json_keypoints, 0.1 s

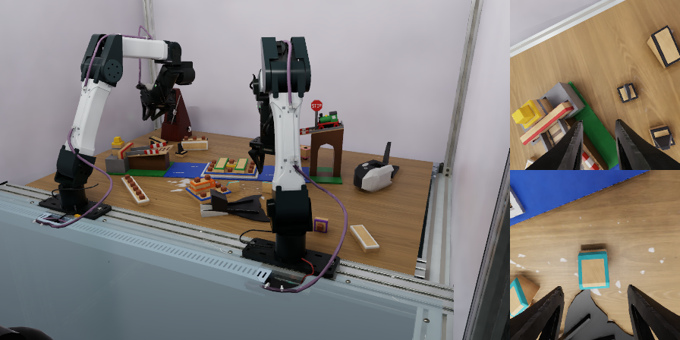R 304 -133 62, -1 0 -100, -2 -100 0, 52. L 386 340 151, 0 53 -85, 93 -32 -20, 27. Camera -722 -550 503, 85 38 -37, 41 -91 0
{"right": {"points": [304.7, -132.4, 182.1, 304.4, -96.5, 62.0, 303.3, -168.8, 62.2]}, "left": {"points": [385.6, 275.8, 252.3, 407.9, 332.1, 146.0, 364.1, 347.0, 155.2]}}

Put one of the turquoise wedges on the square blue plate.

{"right": {"points": [302.4, -129.6, 166.8, 300.7, -92.9, 46.9, 304.7, -166.0, 46.8]}, "left": {"points": [385.5, 275.7, 252.2, 407.8, 332.1, 146.0, 363.7, 347.1, 155.2]}}
